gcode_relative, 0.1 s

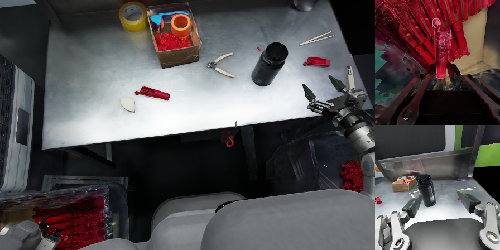R 421 -346 173, 94 23 -25, 23 -97 -1, 88. L 46 667 -226, -2 29 -96, -87 47 16, 25. Camera 112 81 849, 30 -3 -95, -10 -100 0

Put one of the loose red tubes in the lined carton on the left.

T2 G91 G1 X-2.0 Y3.6 Z-4.7 A0.0 B0.0 C0.0 S0.0
